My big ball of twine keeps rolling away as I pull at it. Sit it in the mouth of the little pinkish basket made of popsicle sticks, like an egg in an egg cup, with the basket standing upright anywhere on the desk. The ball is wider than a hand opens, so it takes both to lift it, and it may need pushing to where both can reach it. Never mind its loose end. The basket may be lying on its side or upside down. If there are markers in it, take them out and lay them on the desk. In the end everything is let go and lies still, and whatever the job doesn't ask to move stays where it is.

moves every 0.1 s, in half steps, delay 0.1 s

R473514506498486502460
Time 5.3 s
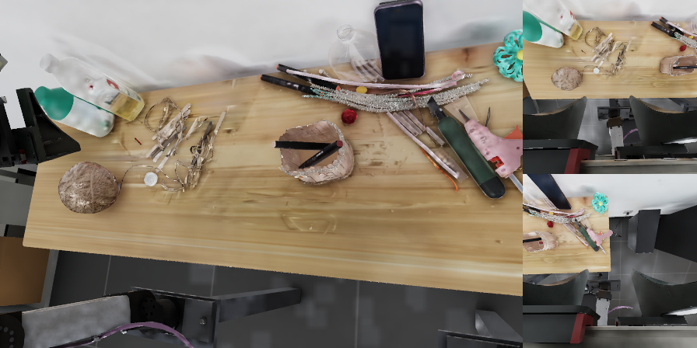C561 R540598281505588548599500488087 L363599299504589546600499493087

R448530511496470501460
R452524511498472502461
R444522512502468502482
R435522515504462503491
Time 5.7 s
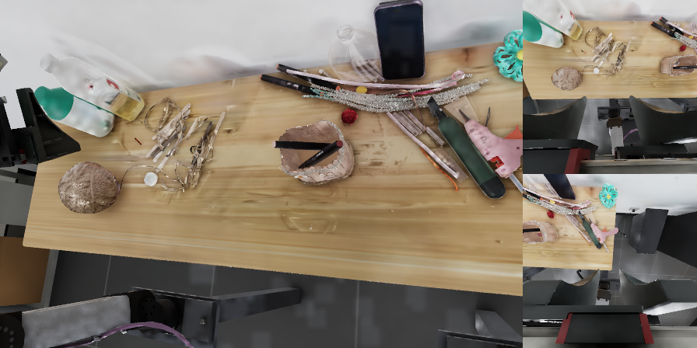C561 R535603283500590543600501499035 L363599299504589546600499493087

R442516508502468502500
R440514508504466503500
R434518513504462503500
R442514508503468505500
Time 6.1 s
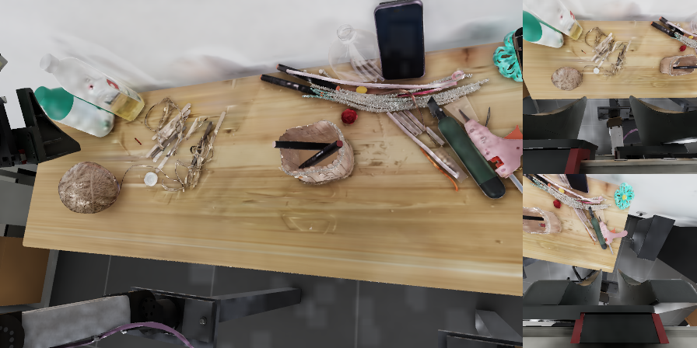C561 R526608285492591541599502516031 L363599299504589546600499493087

R440516510501464504500
R433524515501460504500
R442520512501466504500
R440528514497464506500
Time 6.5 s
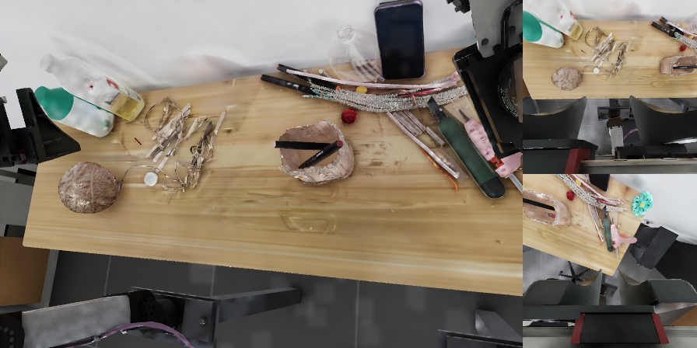C561 R517612286484591538594503533031 L363599299504589546600499493087

R433532517497462506500
R441526514497466506500
R438530511497464506500
R431532515497460506500
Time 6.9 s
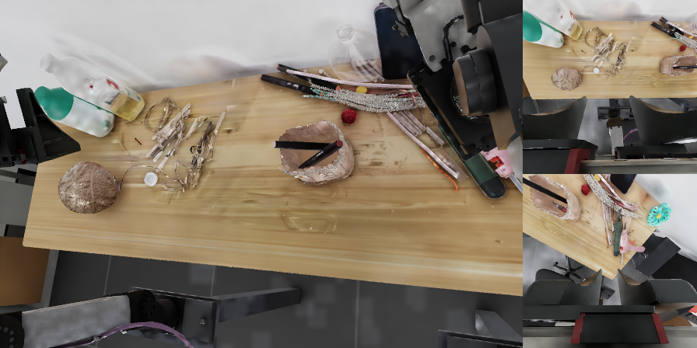C561 R509617288477592532587505548031 L363599299504589546600499493087

R440524512499466506500
R438530511497464506500
R431532515497460506500
R440526512497466506500
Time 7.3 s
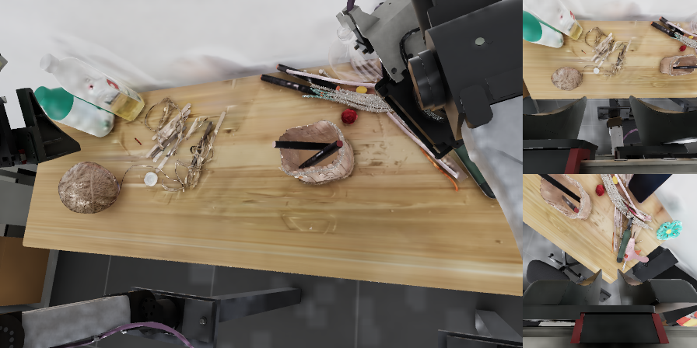C561 R500622290471592525578507563031 L363599299504589546600499493087

R436530513497464506500
R431526517499460508500
R440518514501466508500
R435518519501464508500
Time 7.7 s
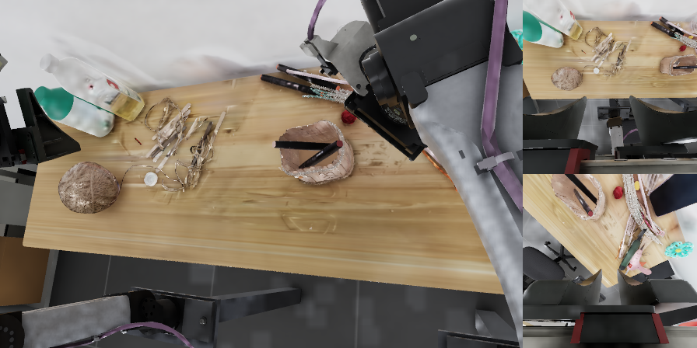C561 R491629291467593514565511575031 L363599299504589546600499493087

R426512524505460511500
R434506523505466511500
R430512523503464510500
R424514526505460511500
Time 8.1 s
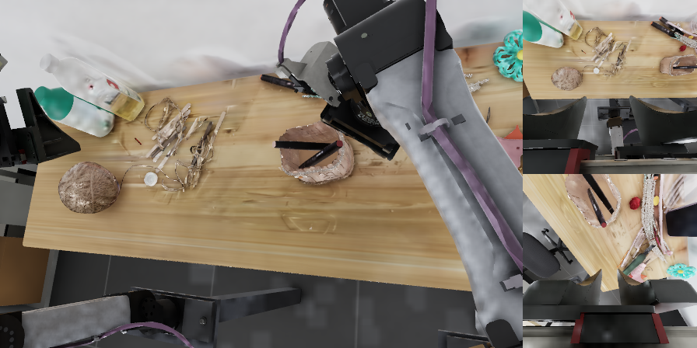C561 R483635292465593505552515584031 L363599299504589546600499493087

R434508521505466511500
R435512517503464510500
R437506519503466510500
R435508519503466510500
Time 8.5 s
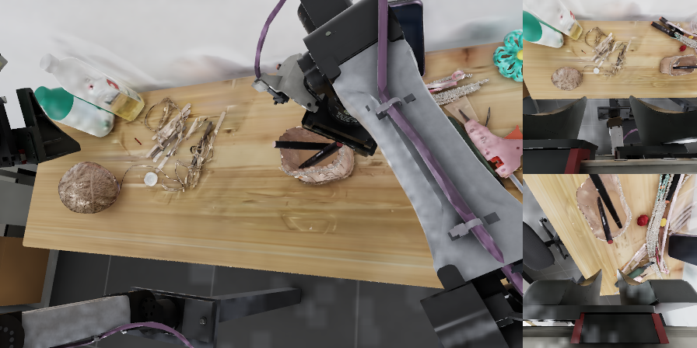C561 R475639295463593498537517591031 L363599299504589546600499493087

R448504511503474510500
R456500512503478510500
R458496512503480510500
R456498512503480510500
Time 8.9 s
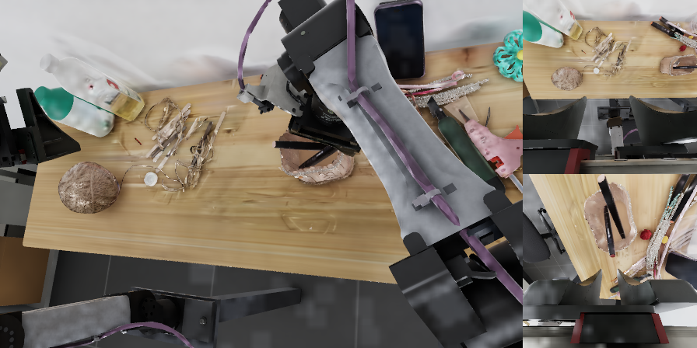C561 R470642296462592492526518595031 L363599299504589546600499493087

R458500508501482508500
R462498509501484508500
R464496509503486508500
R464496509503486508500
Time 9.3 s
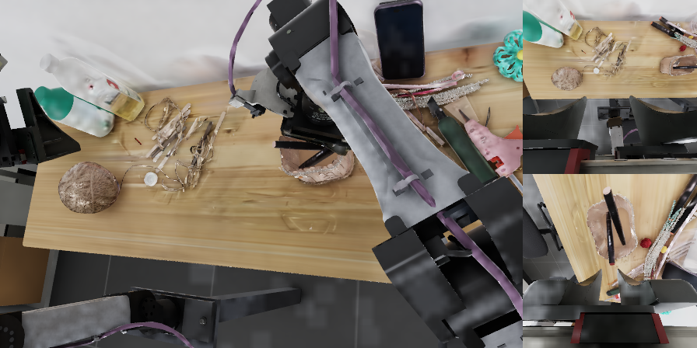C561 R466644297462592489519519596031 L363599299504589546600499493087

R465496507501486508500
R469496506501488508500
R473494506503492508500
R477490505503494508500
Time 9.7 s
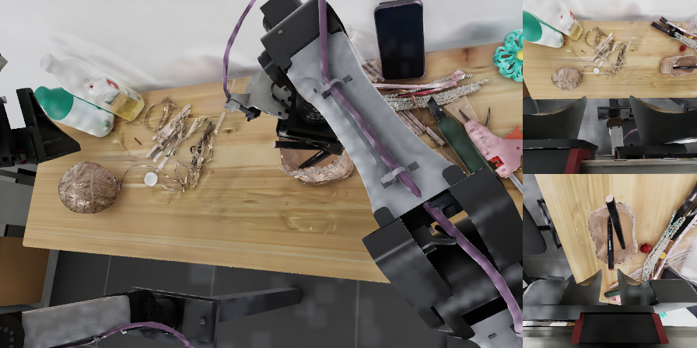C561 R464645298463592486514520597031 L363599299504589546600499493087

R479488505503494508500
R479488505503494508500
R479488505503496508500
R484492502501496506500
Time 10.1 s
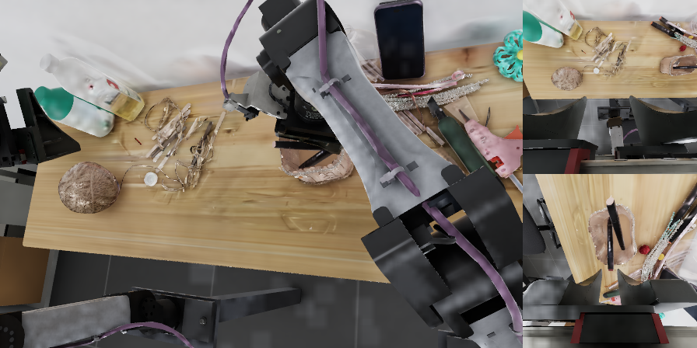C561 R463645298462591487513520597031 L363599299504589546600499493087

R490496501
R494498501
hold
hold
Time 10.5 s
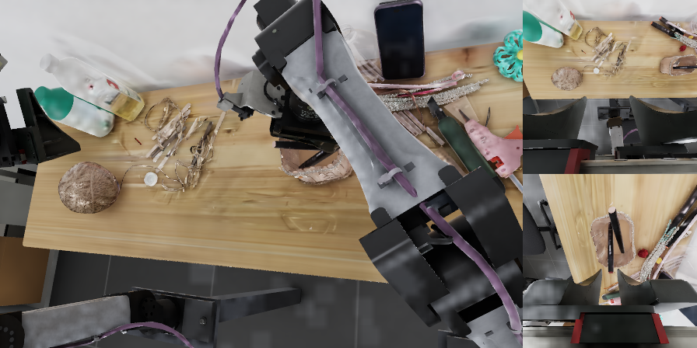C561 R461644298460591487511519597031 L363599299504589546600499493087

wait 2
R492518501499498492500
R486534502498496484500
R490534501498498484500
R496538501500500484500
